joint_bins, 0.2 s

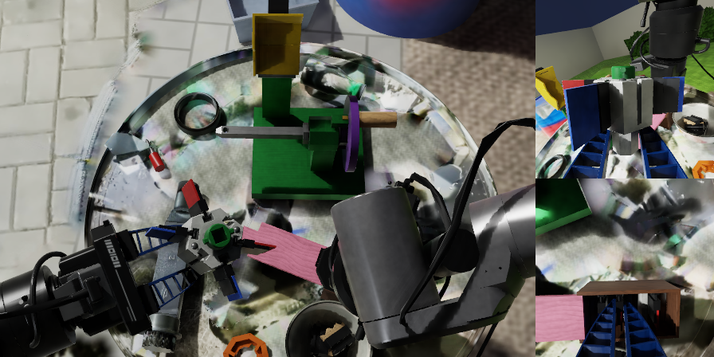R joints -102 -44 102 -120 109 -67 -145, 319 -83 41, 24 -9 -97, -35 -94 0, 9. L joints -7 80 -45 -116 21 -35 79, 320 116 165, 44 -90 -5, -87 -41 -26, 30. Camera 126 34 797, 41 1 -91, 3 -100 0

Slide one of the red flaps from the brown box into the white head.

128 128 128 128 128 128 128 0 124 124 124 136 125 126 125 0
